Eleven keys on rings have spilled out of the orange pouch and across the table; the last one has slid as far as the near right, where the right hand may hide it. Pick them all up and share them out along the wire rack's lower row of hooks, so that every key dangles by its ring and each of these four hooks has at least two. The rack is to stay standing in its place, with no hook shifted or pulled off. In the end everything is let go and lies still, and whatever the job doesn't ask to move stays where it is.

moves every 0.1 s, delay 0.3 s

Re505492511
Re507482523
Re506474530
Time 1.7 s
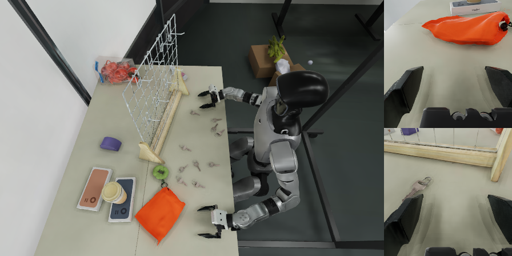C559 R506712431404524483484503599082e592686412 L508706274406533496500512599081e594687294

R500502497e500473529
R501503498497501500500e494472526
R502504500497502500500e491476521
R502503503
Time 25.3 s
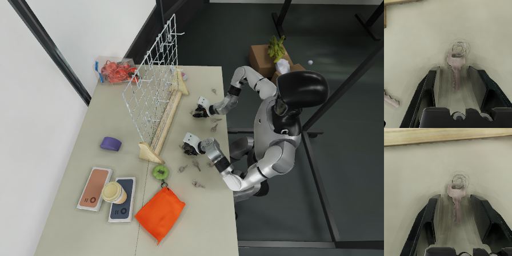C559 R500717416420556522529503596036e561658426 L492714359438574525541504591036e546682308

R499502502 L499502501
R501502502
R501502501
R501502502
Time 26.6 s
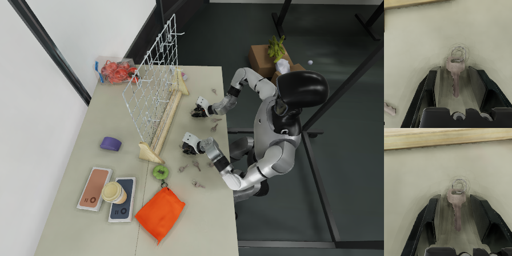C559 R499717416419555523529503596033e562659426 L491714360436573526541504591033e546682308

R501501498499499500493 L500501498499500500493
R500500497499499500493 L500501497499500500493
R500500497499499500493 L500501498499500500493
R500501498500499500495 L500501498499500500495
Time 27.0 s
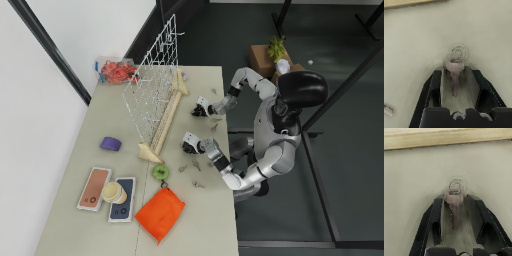C559 R499717417420555524530503595025e562659426 L491714360436573526542504591024e546682308

R500500498500499500495 L500501499499500500495
R502488498501499504506 L501489499501499503506
R503477498502499507500 L502478499502499507500
R501455503506499519500 L501455509508498516500
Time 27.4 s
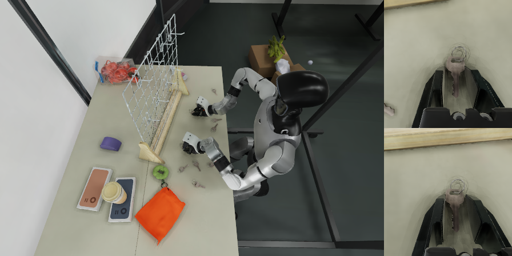C559 R499717417420555523530503595024e563659427 L491714360436573526542504591024e546682308

R495437510509500530500 L496435521514498526500
R493429512511499536500 L493424527516497532500
R492428511511498538500 L492422528516497535500
R493429512511498538500 L494424528516497535500
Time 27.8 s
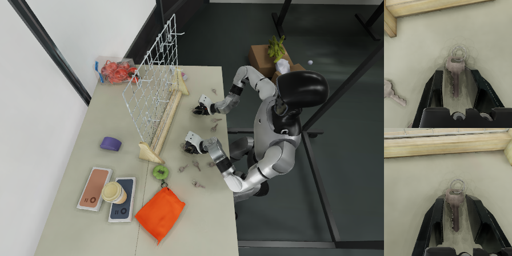C559 R500704419411536526528501596024e565657428 L492702361424559527539508592023e547683308

R494428514511499539500 L493422527517497536500
R495427515511499539500 L494421527517497536500
R496427515512498539500 L495421526517497536500
R498429515511498537500e502504500 L496429522515497533500
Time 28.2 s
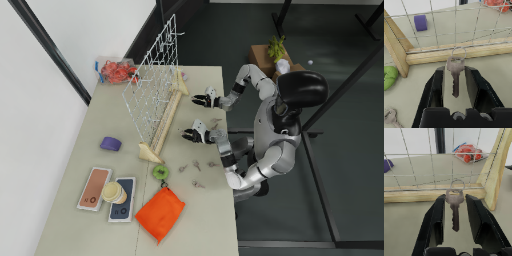C559 R498681422404494526526499597024e568657429 L490679369407521529532509594023e546683312

R499432514510498536500e499506498 L497434520514498531500
R499444511508499529500 L499448515511499524500
R499454508506499523500 L500459512509499518500
R501471506503500514500 L501475507505500510500
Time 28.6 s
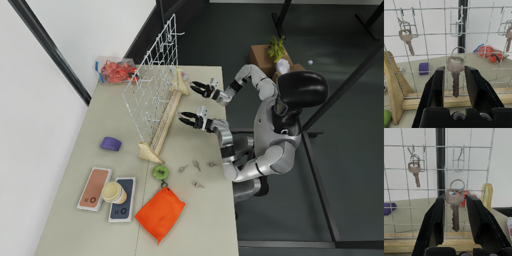C559 R497662426411459521525497597024e568658429 L489660376404486526525506597023e544682318

R501482504501500508500 L502484504504501506500
R501489502500500505500 L503490502503502504500
R501491502499499504500 L503490502503502503500
R501491502499499504500 L503491502503501502500
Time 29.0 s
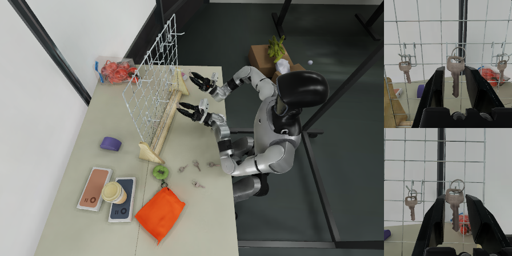C559 R497652428420443518525496597024e567659428 L488652378407472524523505597023e542680322

R501491502499500503500 L503491502503501502500
R501493502 L503492502502501502500
R501495501 L502493501
R501497501 L501496501
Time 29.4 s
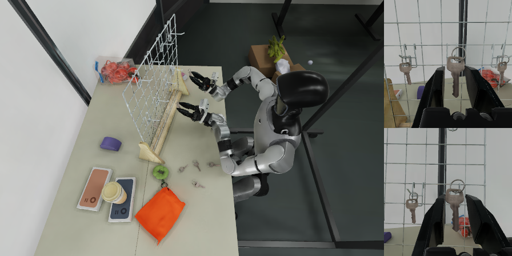C559 R497651428421442517524496597024e567659428 L489651378407471524524504597023e542679323

L501497500
hold
hold
hold
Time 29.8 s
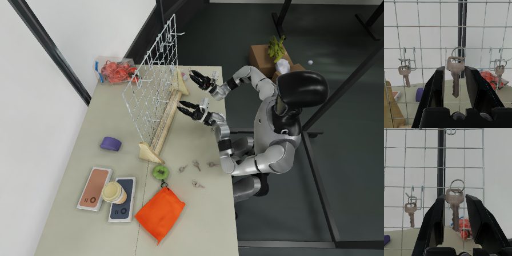C559 R497650428421441518524496597024e567658429 L489650379408470524524504597023e542679323

hold
R495502501 L495503500
R492503502 L491505501
R490504503 L488506500
R493505503 L491505500
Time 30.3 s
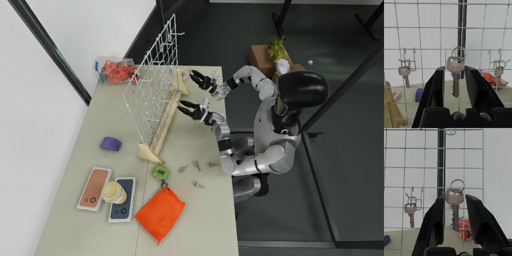C559 R497649428421441517524497597024e566659428 L489650379408469524524503597023e542679323

R493505502 L492504500
R493505502 L492504501
R492504502 L492505501
R493504503500499500500 L491505500
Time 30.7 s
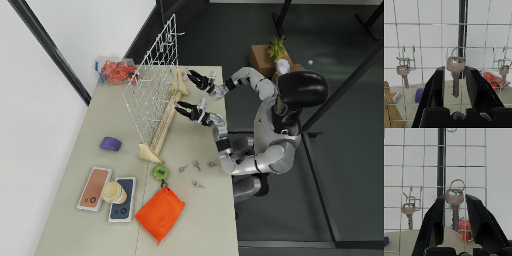C559 R494650429421441518524497597024e565660427 L486651378408469524524503597023e542679323

R495504502 L494504500
R498503501 L497502500
R499502500
hold
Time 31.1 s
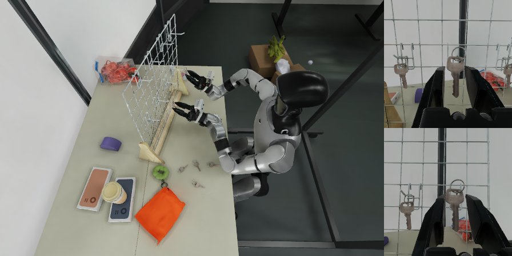C559 R492651429421440517523497597024e564661426 L483653379408469523524503597023e542679324

R499502500
R499502500
hold
hold
